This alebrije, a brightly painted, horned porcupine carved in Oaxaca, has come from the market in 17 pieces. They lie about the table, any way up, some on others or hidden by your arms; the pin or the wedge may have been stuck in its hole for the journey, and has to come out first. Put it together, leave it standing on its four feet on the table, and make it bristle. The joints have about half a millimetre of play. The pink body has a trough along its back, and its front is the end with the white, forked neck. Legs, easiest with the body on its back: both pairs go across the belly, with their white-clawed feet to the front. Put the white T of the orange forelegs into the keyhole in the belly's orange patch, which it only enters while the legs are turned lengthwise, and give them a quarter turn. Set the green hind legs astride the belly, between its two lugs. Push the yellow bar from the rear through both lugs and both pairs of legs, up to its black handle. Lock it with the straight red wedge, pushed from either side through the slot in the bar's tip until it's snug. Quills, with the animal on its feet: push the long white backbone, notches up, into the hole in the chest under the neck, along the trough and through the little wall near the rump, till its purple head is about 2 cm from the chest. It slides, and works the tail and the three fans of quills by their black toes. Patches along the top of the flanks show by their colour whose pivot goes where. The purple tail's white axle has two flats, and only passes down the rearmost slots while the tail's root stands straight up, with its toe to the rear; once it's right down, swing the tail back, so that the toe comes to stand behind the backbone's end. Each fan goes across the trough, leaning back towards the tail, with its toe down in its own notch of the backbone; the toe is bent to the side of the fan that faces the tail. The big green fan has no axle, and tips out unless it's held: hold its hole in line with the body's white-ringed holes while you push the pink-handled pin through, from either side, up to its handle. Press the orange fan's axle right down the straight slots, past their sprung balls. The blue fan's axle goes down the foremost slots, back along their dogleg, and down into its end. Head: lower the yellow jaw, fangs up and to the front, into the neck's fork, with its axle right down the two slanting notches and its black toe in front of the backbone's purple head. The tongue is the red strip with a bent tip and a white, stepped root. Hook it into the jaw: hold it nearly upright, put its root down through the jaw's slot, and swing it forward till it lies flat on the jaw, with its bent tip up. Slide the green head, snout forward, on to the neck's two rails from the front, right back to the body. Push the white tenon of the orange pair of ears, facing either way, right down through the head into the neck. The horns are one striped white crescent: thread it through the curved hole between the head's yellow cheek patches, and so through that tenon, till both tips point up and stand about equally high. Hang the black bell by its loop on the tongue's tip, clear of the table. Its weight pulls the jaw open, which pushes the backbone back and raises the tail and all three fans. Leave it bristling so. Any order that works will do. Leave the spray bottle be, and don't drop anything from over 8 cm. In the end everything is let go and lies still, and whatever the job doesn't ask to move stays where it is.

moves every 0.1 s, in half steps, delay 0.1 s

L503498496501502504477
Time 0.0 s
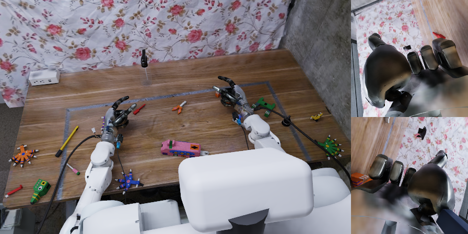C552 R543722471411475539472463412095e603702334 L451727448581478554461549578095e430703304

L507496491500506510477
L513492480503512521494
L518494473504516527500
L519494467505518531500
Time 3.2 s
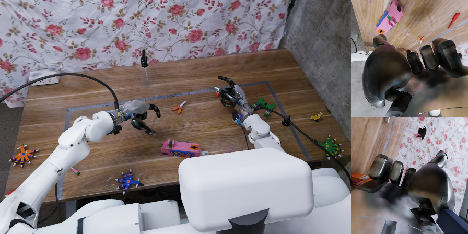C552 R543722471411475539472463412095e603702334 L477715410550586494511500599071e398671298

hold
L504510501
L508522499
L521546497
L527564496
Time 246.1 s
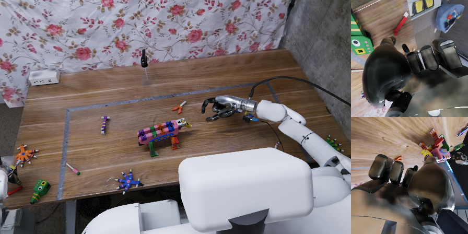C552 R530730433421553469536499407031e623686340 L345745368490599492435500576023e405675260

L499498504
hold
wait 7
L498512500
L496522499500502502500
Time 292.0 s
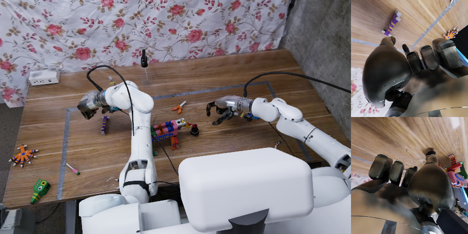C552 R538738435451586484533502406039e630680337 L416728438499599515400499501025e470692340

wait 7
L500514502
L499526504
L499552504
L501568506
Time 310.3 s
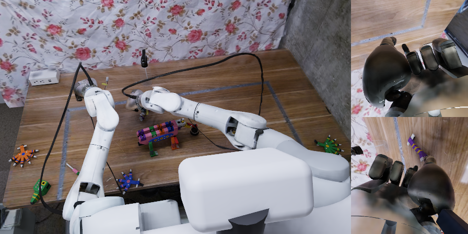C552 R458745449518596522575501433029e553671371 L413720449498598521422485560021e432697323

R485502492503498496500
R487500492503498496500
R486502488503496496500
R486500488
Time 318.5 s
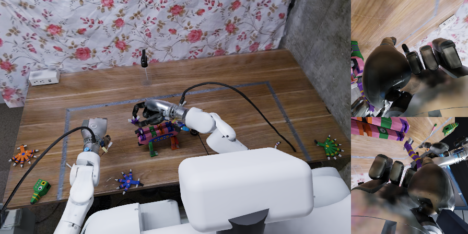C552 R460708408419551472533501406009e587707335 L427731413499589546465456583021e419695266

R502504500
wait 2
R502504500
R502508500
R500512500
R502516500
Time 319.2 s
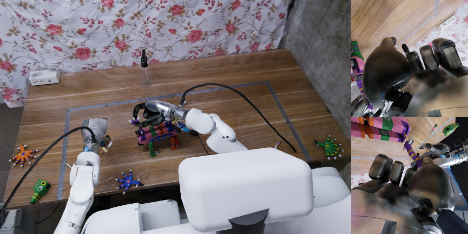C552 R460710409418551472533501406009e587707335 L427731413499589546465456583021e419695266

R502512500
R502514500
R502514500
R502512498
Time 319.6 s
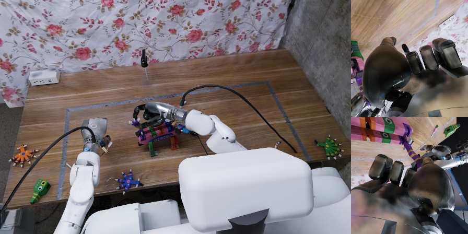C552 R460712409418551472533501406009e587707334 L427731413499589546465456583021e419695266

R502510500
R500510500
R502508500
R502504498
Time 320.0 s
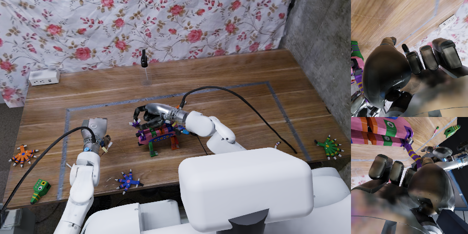C552 R460713409419551472533501406009e587707334 L427731413499589546465456583021e419695266

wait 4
R500504500
R500506500
R500508500
R500512500
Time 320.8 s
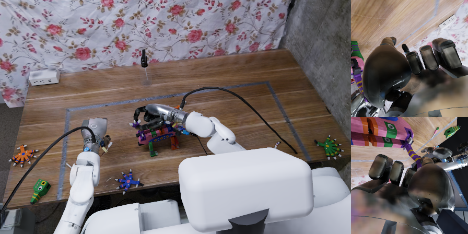C552 R460714408419551472533501406009e587707333 L427731413499589546465456583021e419695266

R500512500
R500514500
R500512500
R500514500
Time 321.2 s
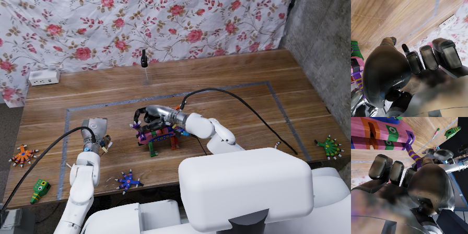C552 R460716409419551472533501406009e587707333 L427731413499589546465456583021e419695266

R500512500
R500510500
R500506500
hold
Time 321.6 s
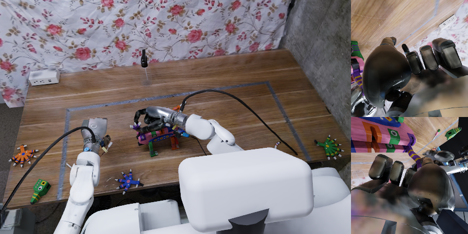C552 R460718409419551472533501406009e587707333 L427731413499589546465456583021e419695266

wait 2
R498504498501500494494
R494504497504500488494
R490504496505500481494
R488506496506500477494
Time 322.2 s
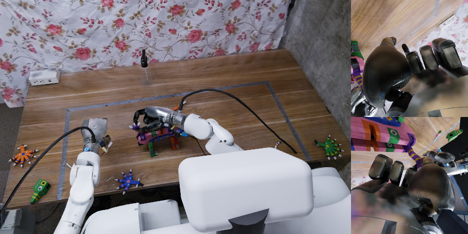C552 R459718408421556473533501406009e587707334 L427731413499589546465456583021e419695266

R486506496508500475494
R487508494508500477494
R489508494508500477494
R489510494508500475494
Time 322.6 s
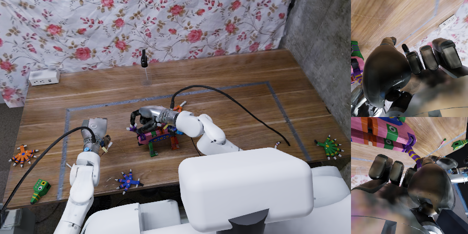C552 R457719408431569477533501406009e583705340 L427731413499589546465456583021e419695266

R489510494508500475494
R489510494508498475494
R489512494508498477494
R488512496508500477494
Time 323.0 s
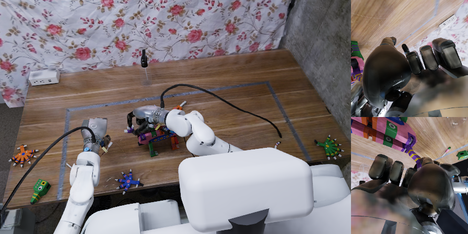C552 R455721407444581481534501406009e578701347 L427731413499589546465456583021e419695266

R488512496508500475494
R491514495508500475494
R492512497507500481494
R494510497504500484494
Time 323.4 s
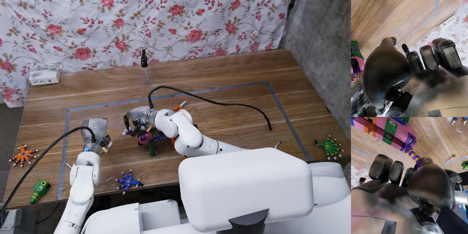C552 R453722406458590487534502406009e572697353 L427731413499589546465456583021e419695266

R498508498502500490494
R500506498
R500504498
R500504498
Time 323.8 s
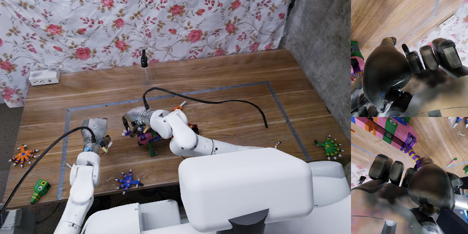C552 R452723406463592488534502406009e569695355 L427731413499589546465456583021e419695266

R500504498
R502504498
R502504498
R500504498
R500504498
R502504498
R502502498
R500502500
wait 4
R502502498500500500519
R502502500500500500519
R502502500500500500512
hold
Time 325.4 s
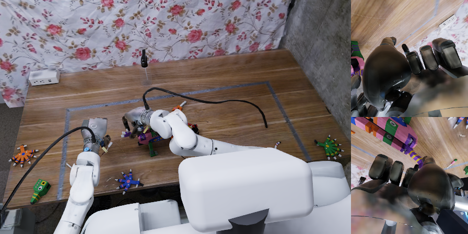C552 R453724406463592488534501406021e569695355 L427731413499589546465456583021e419695266

R498496500
R498496500
hold
R498496500
R498496500
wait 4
R502492500
R506486501
R512468502
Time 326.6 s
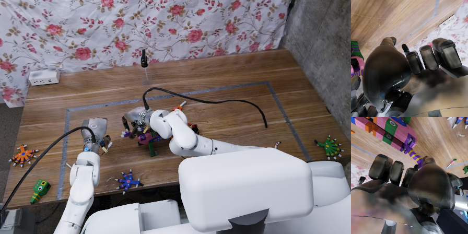C552 R452723406463592488534501406021e569694355 L427731413499589546465456583021e419695266

R517452505500498500500
R512444490502486500500
R506448473502478498500
R499472453501470496500
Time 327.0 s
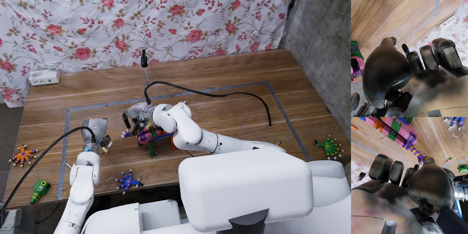C552 R455715403465592485540501408021e572692358 L427731413499589546465456583021e419695266

R492488444501464496500
R491510440501462496500
R491520442500464498500
R497516467500480498500
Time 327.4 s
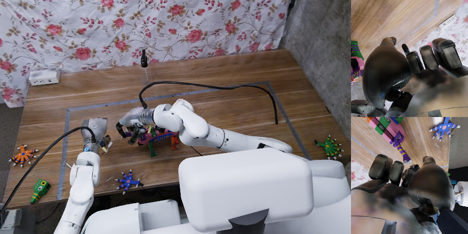C552 R453714390472593477562499422021e576690360 L427731413499589546465456583021e419695266

R497526469500482498500e515494506
R493540456500474498500e515494506
R496542459501474496500
R497544465501478496500
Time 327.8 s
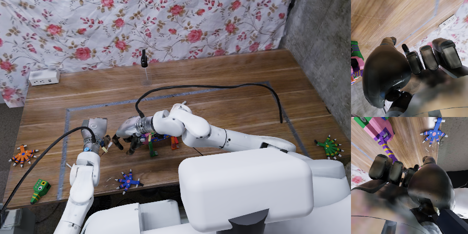C552 R451720382477594473575499433021e579690361 L427731413499589546465456583021e419695266

R496552463501476496500
R496558459501476496500
R497556467501480496500
R498548475499484496500
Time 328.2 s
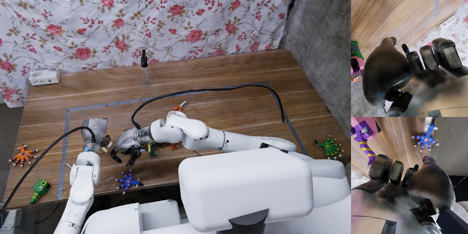C552 R450729374484594470585498447021e579690361 L427731413499589546465456583021e419695266

R499540480498488498500
R497530483500490500500
R498526486500492498500
R500520490500494498500
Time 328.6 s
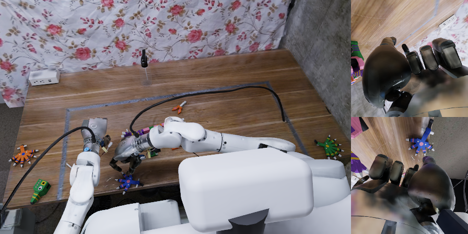C552 R450737370487594469589497454021e579690361 L427731413499589546465456583021e419695266

R497514491
R497512493500496500500
R497514491
R499514492500496500500
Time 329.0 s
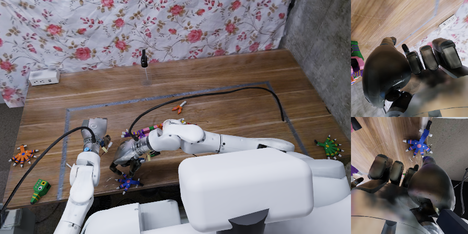C552 R449740369489594469590496456022e578690361 L427731413499589546465456583021e419695266

R499514494500496500500
R499512496
R498506498
hold
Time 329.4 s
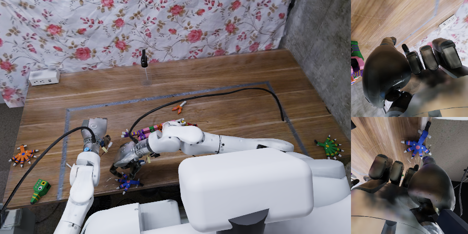C552 R449742368490594469591496458022e578691360 L427731413499589546465456583021e419695266

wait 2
R511494496
R521488493
R544476491
R558466489
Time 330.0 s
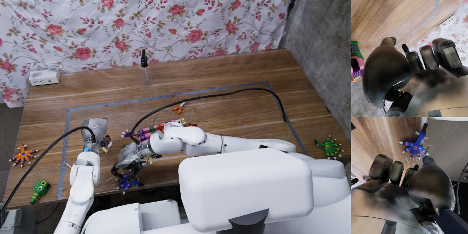C552 R452741366490594469591496459022e581691360 L427731413499589546465456583021e419695266

R546472491
R544472491
R555466486
R552470490
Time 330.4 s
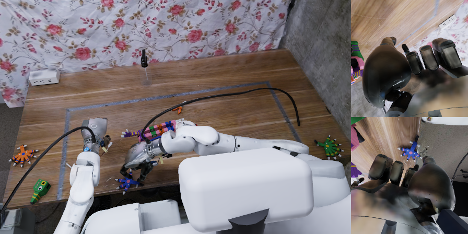C552 R462735363490594468591496459022e590690359 L427731413499589546465456583021e419695266

R552468490
R557466487
R552470490
R544474491
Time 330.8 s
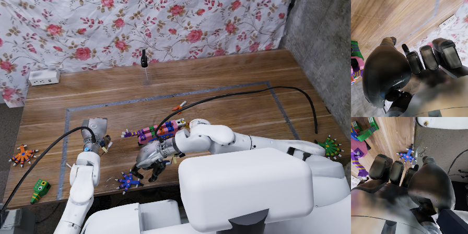C552 R473729360490594468591496459022e601688357 L427731413499589546465456583021e419695266

R537478494
R533480495
R527484496
R523488497
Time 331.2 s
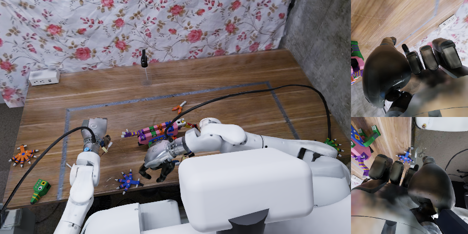C552 R480725358490594468591496459022e607686355 L427731413499589546465456583021e419695266

R516490500
R514492500
R514492500
R516492500
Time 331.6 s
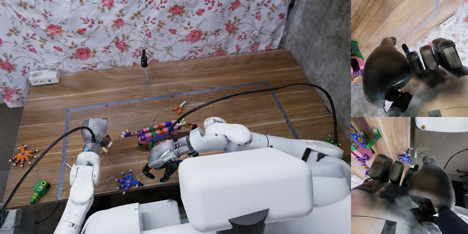C552 R482723357489594468591496459022e610685354 L427731413499589546465456583021e419695266

R516492500
R512494500
R506496501
R504498503
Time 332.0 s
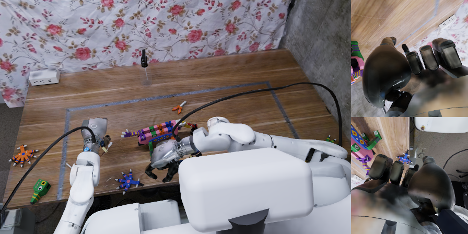C552 R485722356489594469591496459022e612684353 L427731413499589546465456583021e419695266

R503500505
R503500505
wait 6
L492500489496504501507
L485502477494506501507
L476504456488512502500
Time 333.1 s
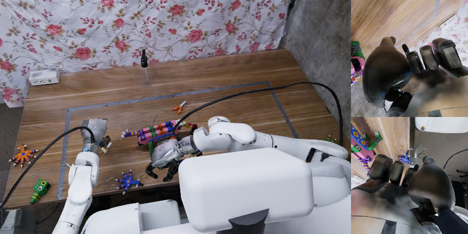C552 R485722357489594469591496458022e613684353 L427731412500589545466457584025e418693265

L478508436484520501500
L479508450487514504500
L492512446485514504500
L508514432482520501500
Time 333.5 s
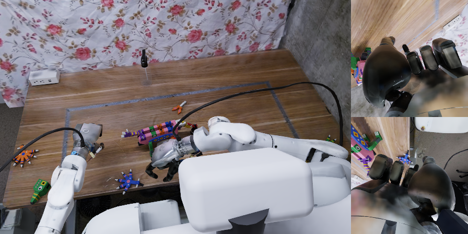C552 R485722357489594469591496458022e613684353 L423731403504593537475465590027e412685259

L502508448485516504500
L512512447483516503500
L530510440482520501500
L526506451486518502500
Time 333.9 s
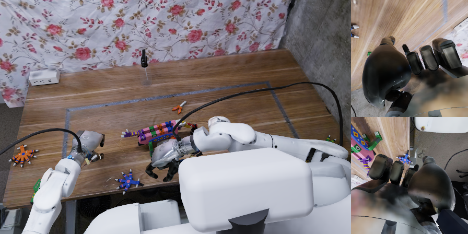C552 R485722357489594469591496458022e613684353 L426732392507596526487475596027e409678255

L531508454488516502500
L544508450486518502500
L546506454486516502500
L549506461486516502500
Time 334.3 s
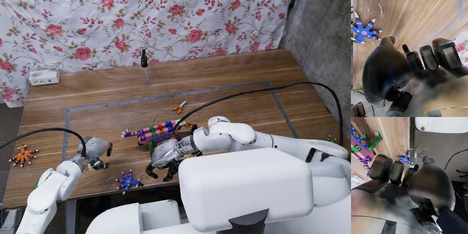C552 R485722357489594469591496458022e613684353 L433734382508598515499485599027e407673253

L557506460486516502500
L556504464488516500500
L551502471492512501500
L544504478492510501500
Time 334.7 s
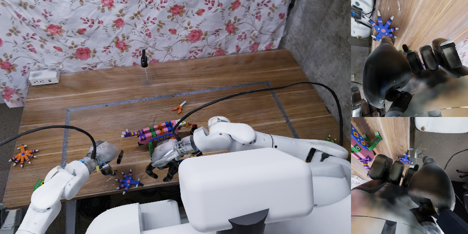C552 R485722357489594469591496458022e613684353 L443735375509599506509493599027e406671253

L539504484494508499500e490488511
L530500490496506499500
L524502490496506501500
L520502491
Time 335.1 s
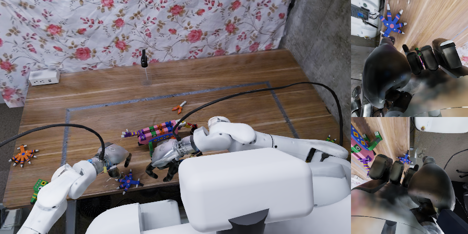C552 R485722357489594469591496458022e613684353 L450735372509600501514497599027e404670254

L515500494
L515500496498502500500
L515502496
L517500497498502500500
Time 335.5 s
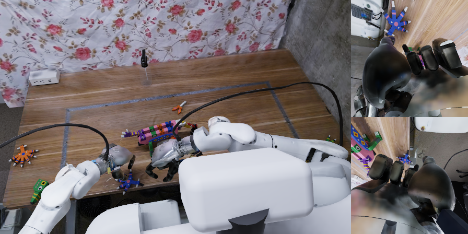C552 R485722357489594469591496458022e613684353 L453735371509600500516499599027e404669255

L514500498
L508498499
hold
hold
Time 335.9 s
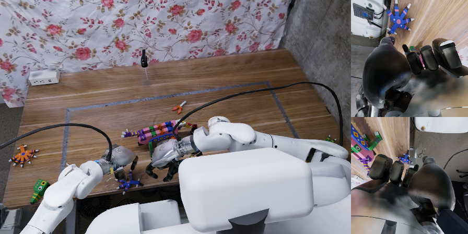C552 R485722357489594469591496458022e613684353 L455736370509600499516500599027e404669256

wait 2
L500512502
L499524504
L498548502500500502500
L497560504
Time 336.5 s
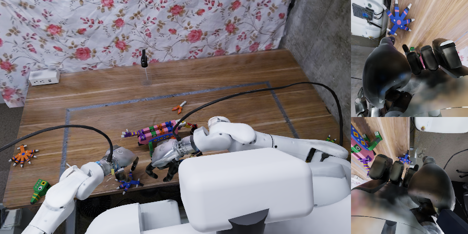C552 R485722357489594469591496458022e613684353 L455739371508600499516499599027e404670256

L500546500
L498536502500500502500
L497536506
L500538502
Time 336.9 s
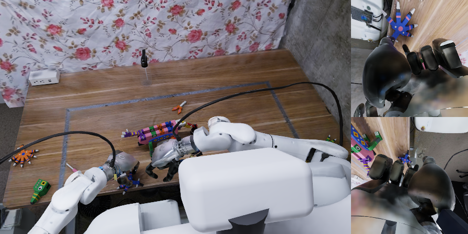C552 R485722357489594469591496458022e613684353 L455748371507600499517499599027e404672258

L500526502
L500520502
L500520502
L500520502
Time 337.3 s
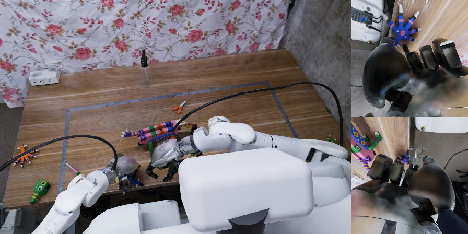C552 R485722357489594469591496458022e613684353 L455753371507600499517500599027e404673259

L500516502
L498508502
L500510502
L500514502
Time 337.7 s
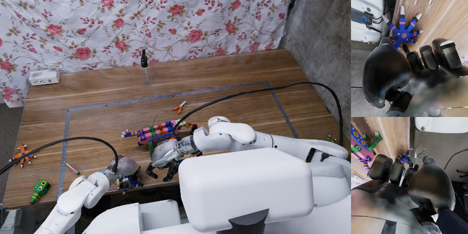C552 R485722357489594469591496458022e613684353 L455756371507600499517500599027e405674260

L500512500
L498506502
L500504502
L500504502500500500471
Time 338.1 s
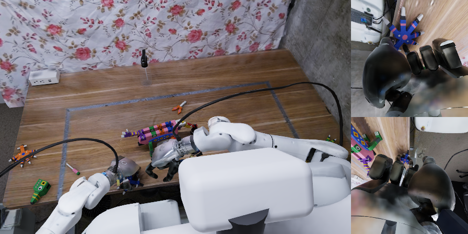C552 R485722357489594469591496458022e613684353 L455757371507600499517500599027e405675260

L500502500500500500471
L498502500500500500492
L500502500500500500492
L500502500500500500492
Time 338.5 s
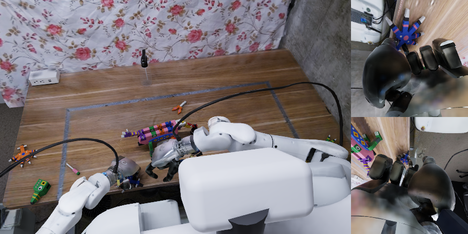C552 R485722357489594469591496458022e613684354 L456758371507600499517500599011e405675260

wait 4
R500492512500502498500
R500484526
R496470550502508498500
R498462564503512496500
R498460562503512496500
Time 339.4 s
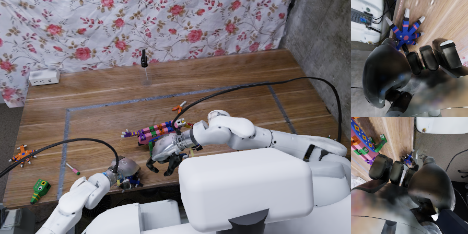C552 R486719363491595469589494455022e611682356 L456758371507600499517500599011e405675260

R498460564505510497500
R498460564505512497500
R497458568505512497500
R495472544502508498500
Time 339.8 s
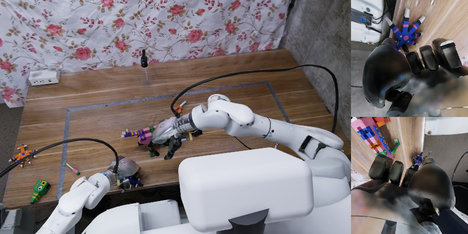C552 R486712375492595471585492448022e608679361 L456758371507600499517500599011e405675260

R497472544503508496500
R498468552503510494500
R497458568503512496500e486456538
R497470544502506498500e496460528
